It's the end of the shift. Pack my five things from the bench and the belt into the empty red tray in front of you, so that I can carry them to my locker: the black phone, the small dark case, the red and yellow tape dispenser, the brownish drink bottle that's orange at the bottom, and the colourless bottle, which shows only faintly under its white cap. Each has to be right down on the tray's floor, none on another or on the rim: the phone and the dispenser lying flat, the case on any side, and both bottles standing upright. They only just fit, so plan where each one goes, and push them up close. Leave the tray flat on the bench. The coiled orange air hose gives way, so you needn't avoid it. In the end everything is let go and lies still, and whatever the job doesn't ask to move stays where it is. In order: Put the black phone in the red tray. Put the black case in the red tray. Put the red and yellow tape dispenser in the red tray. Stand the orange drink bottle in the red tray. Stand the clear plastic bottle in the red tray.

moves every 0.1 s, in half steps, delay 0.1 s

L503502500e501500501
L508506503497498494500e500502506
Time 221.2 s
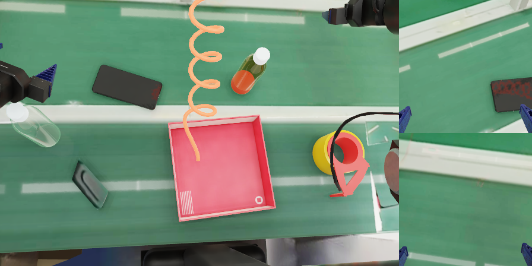C574 R605651354489582557598499520104e622627266 L448656321528560575594499465104e447623209

L520512506493498490500e500502511
L530516510492498486500e503504517
L539522512489496483500e504506521
L549528513486494480500e505506526
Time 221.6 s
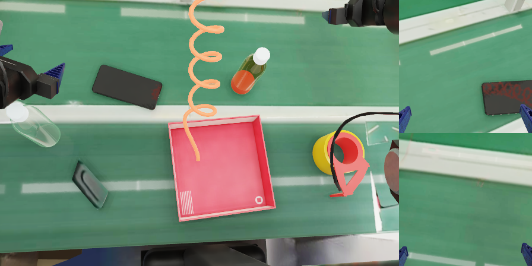C574 R605651354489582557598499520104e622627266 L454659323532562572594488468104e447624212

L556532515482494479500e505506531
L564534516479494476500e505506537
L571536515476492476500e508506540
L575540511473490476500e510504541
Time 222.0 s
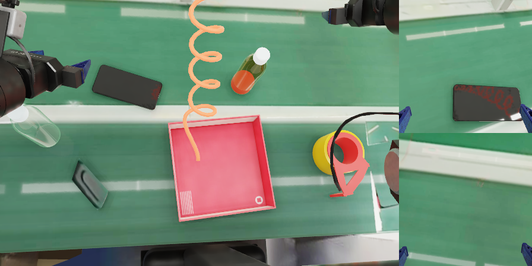C574 R605651354489582557598499520104e622627266 L466666326539566564592468478104e448625219

L579540509471490476500e511504545
L581540508469490477500e512502550
L582540506468488479500e512498552
L579542501463488483500e514496554
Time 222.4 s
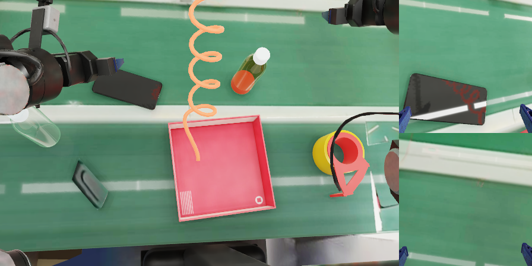C574 R605651354489582557598499520104e622627266 L483674327546572553586449495104e450625228

L574542498461486486500e515494555
L571540498462484490500e518492555
L565540492462482493500e518490552
L559538489462480495500e518488552
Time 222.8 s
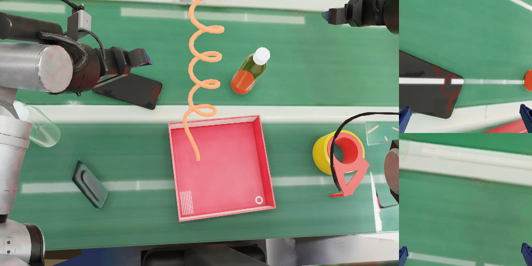C574 R605651354489582557598499520104e622627266 L497683326547580537580444522104e454623239

L547538488462480501500e521484553
L538536488465478507500e521482553
L528534489467476510500e521480550
L517530489469476514500e521478547
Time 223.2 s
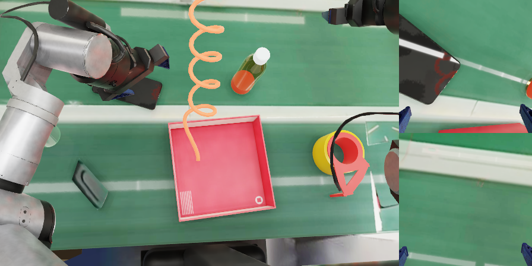C574 R605651354489582557598499520104e622627266 L505690324539589522574455550104e457620249

L506528492472474517500e522476545
L499522496476472518500e522476543
L487520496479470521500e521474538
L480516500483470522500e519474537
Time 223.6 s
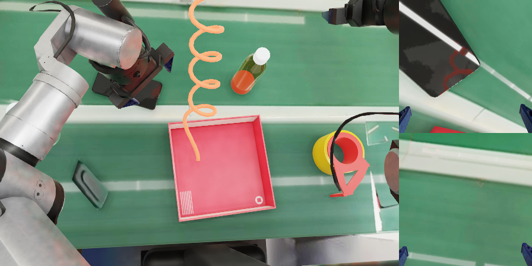C574 R605651354489582557598499520104e622627266 L505695323524597511565476572104e462615258

L473512504486470525500e520474534
L467506507490472524500e520474531
L467500510494474523500e517474528
L462498510496472524500e515474524
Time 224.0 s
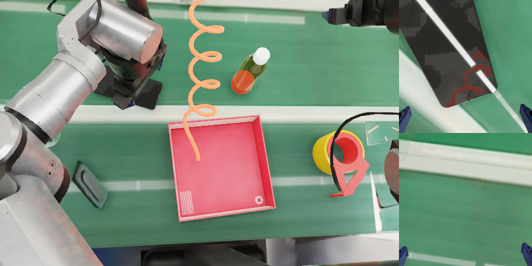C574 R605651354489582557598499520104e622627266 L499697324505600506550492586104e465610264

L462494512497474523500e517476523
L463492514500478520500e514480520
L467492512500480517500e511482514
L470492510500482514500e510484513
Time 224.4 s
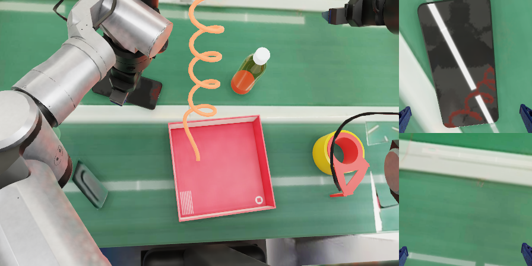C574 R605651354489582557598499520104e622627266 L491696326490599504534499594104e468606268

L477492508503486511500e507486510
L484494507503492509500e503490506
L490496504501496504500e503494503
L496498501e501498501
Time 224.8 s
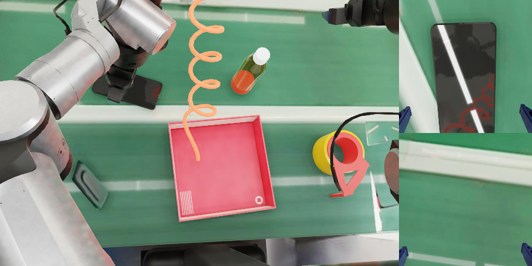C574 R605651354489582557598499520104e622627266 L488695328484599505527500596104e469604270

L497498500
hold
hold
hold
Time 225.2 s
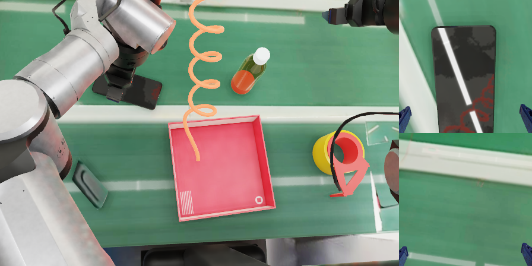C574 R605651354489582557598499520104e622627266 L487695328483599505527500596104e469604270

hold
L503516500
L507532499
L507546496
L501544496
L501538496
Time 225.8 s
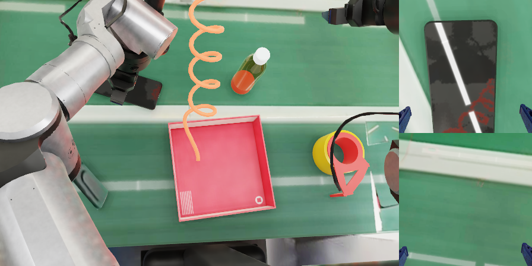C574 R605651354489582557598499520104e622627266 L489702328484599505527499596104e472606270

L500522497
L500520497
L499520499
L500520497
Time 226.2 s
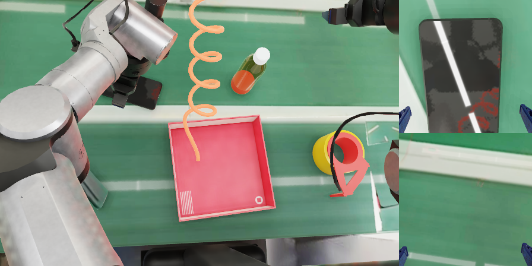C574 R605651354489582557598499520104e622627266 L489706327484599505527500596104e474609270

L499518499
L499516499
L497512497
L499512499
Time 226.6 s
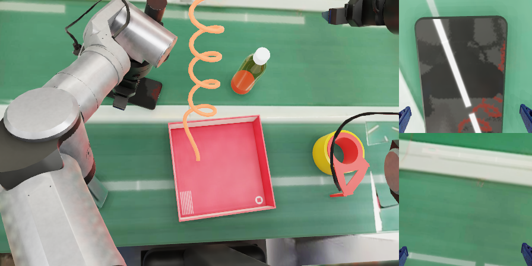C574 R605651354489582557598499520104e622627266 L489708327484599505527500596104e476610270

L499514499
L500512497
L499506499
L499504499
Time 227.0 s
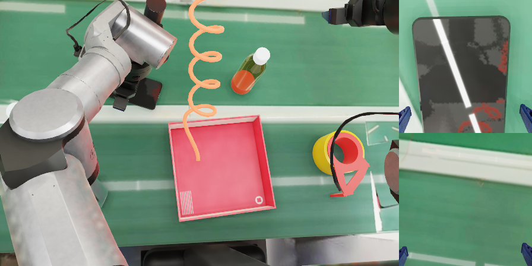C574 R605651354489582557598499520104e622627266 L489710327484599505527500596104e477611270

hold
hold
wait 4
L501500499500500500460
L501500499500500500460
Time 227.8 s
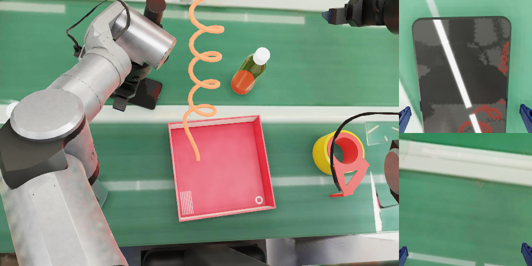C574 R605651354489582557598499520104e622627266 L489710327483598505527500596090e477611270

L500500500500500500465
L500500500500498500478
L501500501500498500478
L501500501500500500478
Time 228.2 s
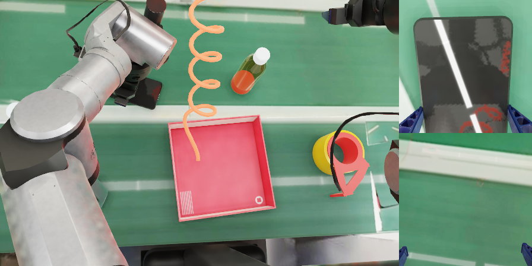C574 R605651354489582557598499520104e622627266 L489710327483598505526500596078e476611270

L504486499
L507470493500504500490
L514444486500508500490
L523426483500512500490
